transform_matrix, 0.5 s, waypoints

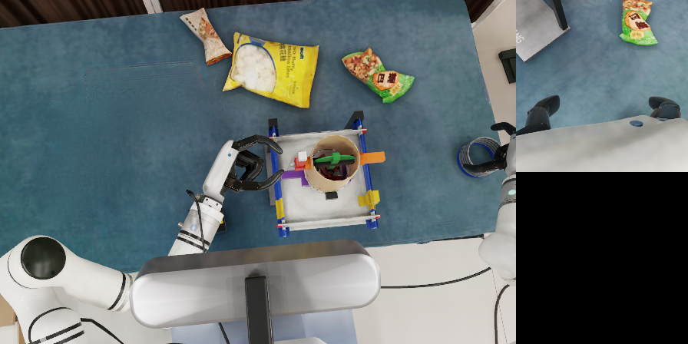R 406 -511 207, 43 39 -81, 71 -70 4, 98, tips -2 75 139, -10 162 145, -18 69 92, -34 75 80, -50 77 69. L 385 -66 370, -3 -99 16, 100 -3 1, 29, tips -1 97 119, 17 124 146, 21 69 88, 37 74 78, 53 78 69. Camera 199 -6 1119, 22 -3 -97, -11 -99 0
right matrix: 0.550 0.713 0.435 0.406 0.597 -0.700 0.393 -0.511 0.584 0.043 -0.810 0.207; gripper: 0.098; thumb: -0.002 0.075 0.139; index: -0.010 0.162 0.145; middle: -0.018 0.069 0.092; ring: -0.034 0.075 0.080; little: -0.050 0.077 0.069
left matrix: 0.009 0.999 -0.030 0.385 -0.160 -0.028 -0.987 -0.066 -0.987 0.014 0.159 0.370; gripper: 0.029; thumb: -0.001 0.097 0.119; index: 0.017 0.124 0.146; middle: 0.021 0.069 0.088; ring: 0.037 0.074 0.078; little: 0.053 0.078 0.069

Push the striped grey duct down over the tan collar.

right matrix: 0.671 0.684 0.287 0.408 0.632 -0.730 0.262 -0.595 0.389 0.005 -0.921 0.111; gripper: 0.104
left matrix: -0.004 0.999 -0.036 0.386 -0.346 -0.035 -0.938 -0.062 -0.938 0.009 0.346 0.365; gripper: 0.028; thumb: -0.002 0.098 0.118; index: 0.017 0.123 0.146; middle: 0.020 0.069 0.088
